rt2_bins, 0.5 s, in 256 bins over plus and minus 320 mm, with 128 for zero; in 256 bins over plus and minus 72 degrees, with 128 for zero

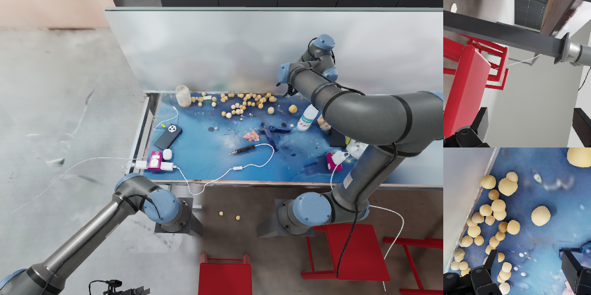R 623 -256 185, 11 30 -95, -84 -48 -24, 67. L -321 416 -188, 34 -94 -6, 24 3 97, 87. Camera -142 42 952, 47 2 -88, 2 -100 -1

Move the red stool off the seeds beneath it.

0 128 128 128 128 128 128 63 109 72 77 130 110 139 2
